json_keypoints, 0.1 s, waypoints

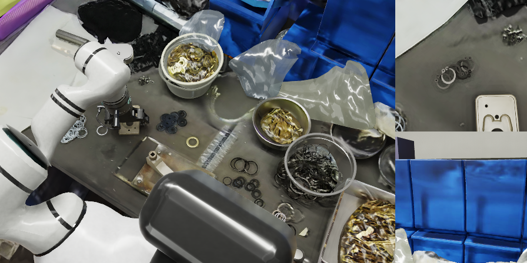R 426 -321 196, 93 25 -25, 27 -96 2, 64. L 313 366 25, 20 14 -97, 57 -82 0, 63. Camera -49 -70 919, 42 28 -87, 55 -83 0
{"right": {"points": [313.5, -351.1, 225.7, 414.4, -280.2, 194.8, 436.8, -361.3, 196.2]}, "left": {"points": [288.5, 349.6, 141.8, 336.3, 332.0, 25.5, 288.9, 400.1, 25.3]}}

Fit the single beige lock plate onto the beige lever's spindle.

{"left": {"points": [290.4, 349.2, 137.7, 338.1, 331.9, 21.1, 289.2, 400.2, 21.2]}}
